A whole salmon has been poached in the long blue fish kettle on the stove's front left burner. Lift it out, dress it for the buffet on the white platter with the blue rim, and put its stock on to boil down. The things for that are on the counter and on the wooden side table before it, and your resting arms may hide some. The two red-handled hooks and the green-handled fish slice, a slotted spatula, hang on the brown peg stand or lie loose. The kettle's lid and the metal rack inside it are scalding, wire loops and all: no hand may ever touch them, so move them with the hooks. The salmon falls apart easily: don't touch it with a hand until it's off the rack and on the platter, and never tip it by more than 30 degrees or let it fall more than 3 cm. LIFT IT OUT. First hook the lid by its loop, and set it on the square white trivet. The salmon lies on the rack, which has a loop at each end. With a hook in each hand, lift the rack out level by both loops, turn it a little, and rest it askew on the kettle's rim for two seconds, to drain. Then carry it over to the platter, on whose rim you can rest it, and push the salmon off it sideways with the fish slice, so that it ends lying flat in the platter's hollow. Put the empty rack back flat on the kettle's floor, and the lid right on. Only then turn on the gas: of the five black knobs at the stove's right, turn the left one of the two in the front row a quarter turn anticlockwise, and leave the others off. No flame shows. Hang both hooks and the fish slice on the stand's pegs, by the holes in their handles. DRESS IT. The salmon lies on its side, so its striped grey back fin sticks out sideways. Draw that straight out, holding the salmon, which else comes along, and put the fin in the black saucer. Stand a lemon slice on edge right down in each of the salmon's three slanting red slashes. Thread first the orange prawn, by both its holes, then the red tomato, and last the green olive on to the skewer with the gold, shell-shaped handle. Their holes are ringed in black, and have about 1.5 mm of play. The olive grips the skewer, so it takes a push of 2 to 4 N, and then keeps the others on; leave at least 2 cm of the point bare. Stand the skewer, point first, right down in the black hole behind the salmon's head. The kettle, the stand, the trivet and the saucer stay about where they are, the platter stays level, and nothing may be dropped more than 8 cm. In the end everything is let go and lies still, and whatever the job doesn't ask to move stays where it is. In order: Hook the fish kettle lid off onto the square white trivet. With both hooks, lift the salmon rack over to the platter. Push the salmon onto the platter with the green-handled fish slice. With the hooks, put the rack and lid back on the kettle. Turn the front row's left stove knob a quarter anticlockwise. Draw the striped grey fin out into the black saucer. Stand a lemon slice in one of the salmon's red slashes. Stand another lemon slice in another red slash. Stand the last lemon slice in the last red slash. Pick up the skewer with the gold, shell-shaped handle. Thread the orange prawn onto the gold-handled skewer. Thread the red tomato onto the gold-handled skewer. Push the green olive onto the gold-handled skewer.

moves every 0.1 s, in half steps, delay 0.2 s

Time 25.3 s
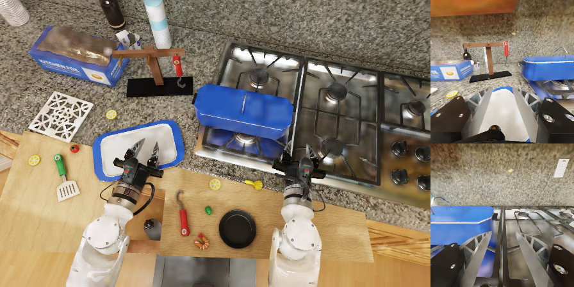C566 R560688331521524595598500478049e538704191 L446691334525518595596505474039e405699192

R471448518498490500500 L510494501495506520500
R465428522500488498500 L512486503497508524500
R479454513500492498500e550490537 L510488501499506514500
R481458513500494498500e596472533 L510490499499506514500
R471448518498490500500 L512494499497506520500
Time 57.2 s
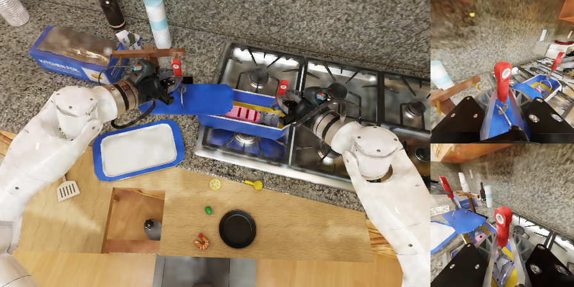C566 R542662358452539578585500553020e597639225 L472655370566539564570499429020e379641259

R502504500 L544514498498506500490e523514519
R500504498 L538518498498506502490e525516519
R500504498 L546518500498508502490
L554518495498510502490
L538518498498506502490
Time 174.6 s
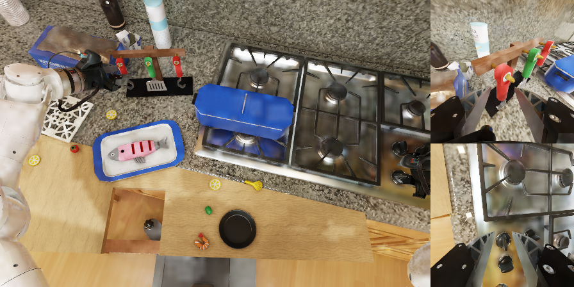C566 R632691309496596527530475592036e577595240 L422678390557557560576493435047e387633267

R422496506500506504500 L485494483
R444500499498506504500 L495492488
R446502501498506504500 L491492482
R434502503498506504500 L483492473
R422502504500506506500 L476494467500502500500
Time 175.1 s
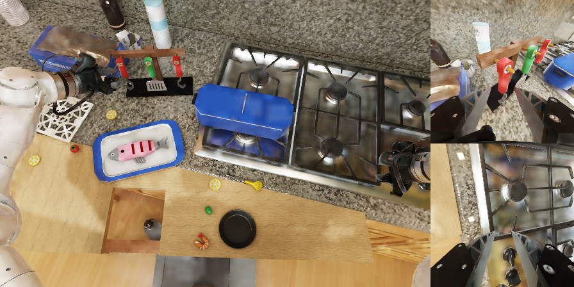C566 R617690309495596527536477590036e571587237 L419678387557557560576493435047e383633263

R444502503e487482487 L489494477
R444504501498504504500 L497500474500508500528
R434502503498506504500 L498504468500510502528
R422502506500506504500 L492508464500510502515
R444504503 L499502474502508500500
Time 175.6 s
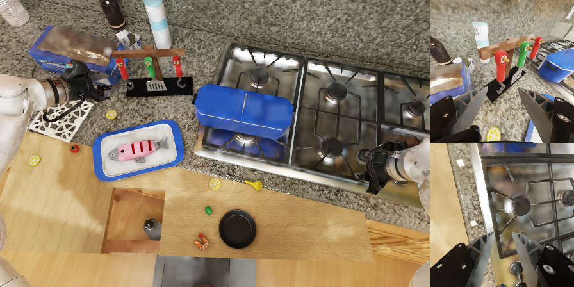C566 R601690310494596527541478589036e565581235 L415678380558557558574494433066e377633258

R444504501498504504500 L501506474502510500500
R434504503498506504500 L502510468500512500500
R424502506500504504500e486488491 L498516462500512500500
R444502501498504504500e495492490 L499510472500508500500
R442502503498504504500 L501512472500510502500
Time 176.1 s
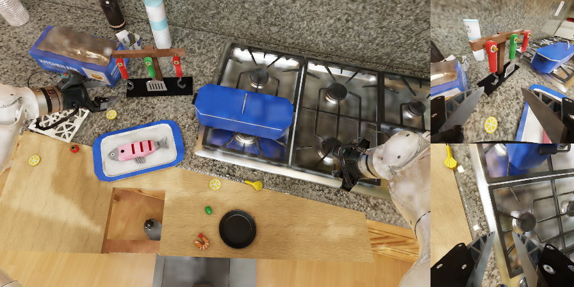C566 R585690312493596527546479587036e559577234 L414680372563556554567495426074e374633254

R434504505500506504500 L504512468500512502500
R424504506500506504500 L498514464500512500500
R446502501 L499510472500510500500
R444502503498504504500 L499512472500508500500
R434502503498506504500 L500512468500510500500
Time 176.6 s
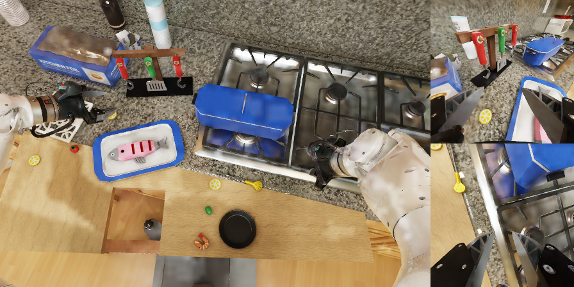C566 R569691313492596526550481584036e555574233 L413683364567557548560496420074e371634250

R424502504500504504500 L498516462500512502500
R446502503500504504500e498498498 L501510474500510502500
R446502503498504504500e500500500 L501510472500510500500
R434502505498506504500 L500512468502512500500e491514486
R422504504498506504500 L496516464500512500500e491514484
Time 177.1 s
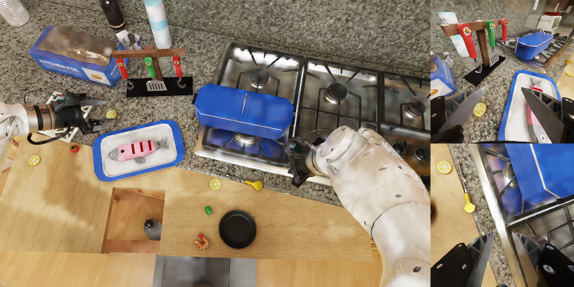C566 R555691314490596526555483582036e550573233 L413685357571557542553497415074e369635247

R446506501 L503506474500508500500
R446504501500504502500 L501506474500508500500
R436504503500506502500 L500508468502510500500
R424506502498504504500e491502511 L498514464500512502500
R446506503e501504510 L499512472500510502500
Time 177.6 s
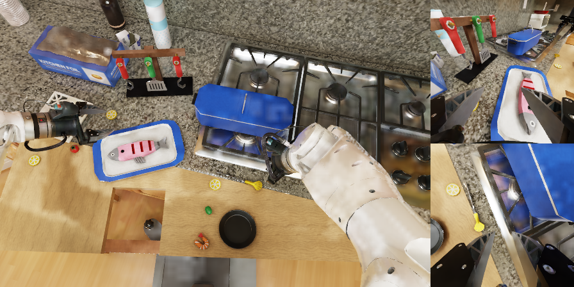C566 R539691315490596527559484579036e546572234 L412688349574557536546498411074e368636244

R444504501498504504500 L501510474500510500500
R434504503498508504500 L498512466500510500500
R424504504498506504500 L496516464500512500500
R446504503 L499512472500510500500
R448502505500504504500e493506512 L499512474500508502500
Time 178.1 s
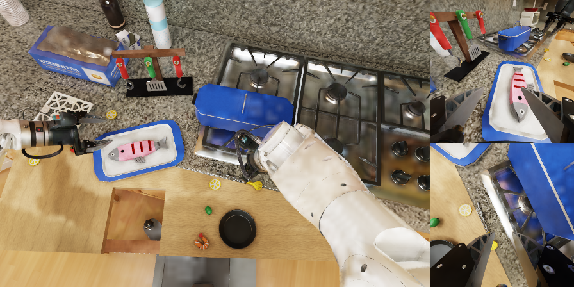C566 R522692316488596526564487576036e542572237 L412691341577557530537499407074e366637242

R436502507498508504500e489508517 L498512466500510502500
R424502506498506504500 L498514462500512500500
R444500507 L499510474500510500500
R446502505500504504500 L503514482500506500500
R436502507500508504500 L507520486500504500500
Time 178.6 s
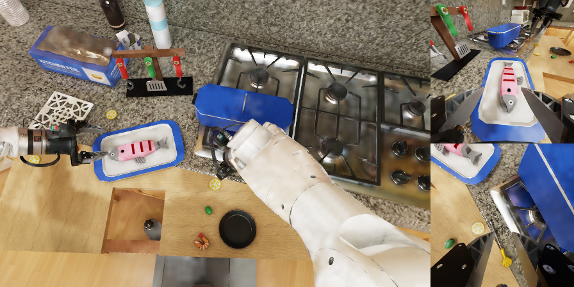C566 R507693317487596526567489573036e537573241 L411694333579557523528500404074e365637239

R426502506498506504500 L509526484500506500500
R444500507e489510519 L507518490
R444502507500504504500e491512518 L508514496
R432502506500508504500 L512512501
R424502506498506504500 L512514501
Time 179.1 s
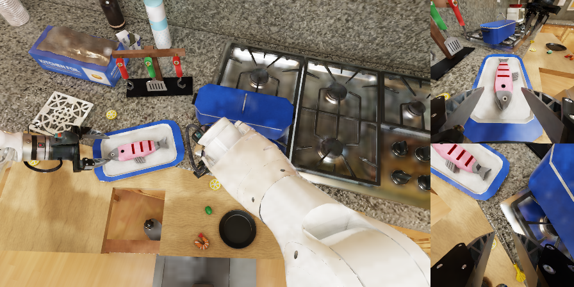C566 R492693318486596526571491570036e530575244 L412698330579558520525500403074e365638239

R446500507 L510510501
R446500509500504504500 L506504500
R434502507500508504500
R424502506500506504500e475520521
R446500507500504504500e493518522
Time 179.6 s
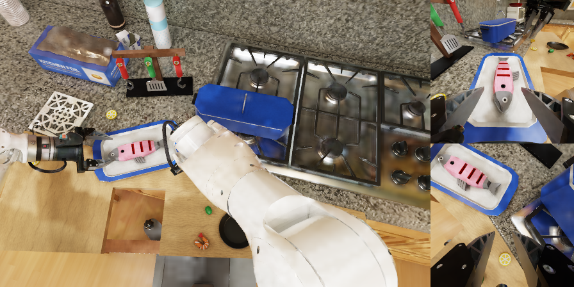C566 R477694320485595526575493566036e522578247 L414701330579558520525500403074e365639239

R442500505498506506500
R434500507498506504500
R422500506498506504500
R444498507500506504500e497526528
R444500507500504504500e508532536
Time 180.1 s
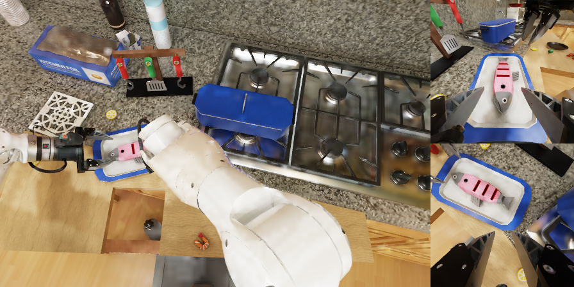C566 R462694320484595526577495563036e515582250 L414701330579557520524500403074e365639239

R432502506498506506500
R420502504498506506500
R444498507e491536528
R454506508500504504500e506542536
R454514506498504504500
